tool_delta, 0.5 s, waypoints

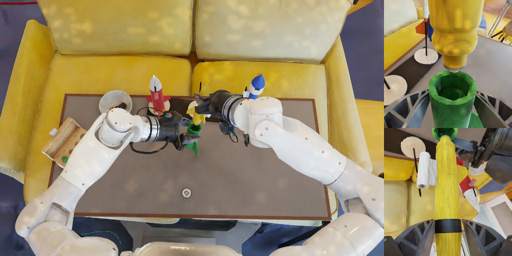R 52 923 521, -46 65 61, -88 -26 -39, 30. L 28 1101 481, 81 54 22, 35 -14 -93, 44. Camera 1459, 2 91 41, 100 -2 0

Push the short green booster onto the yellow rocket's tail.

R502500501500500500470 L504501499500501500456
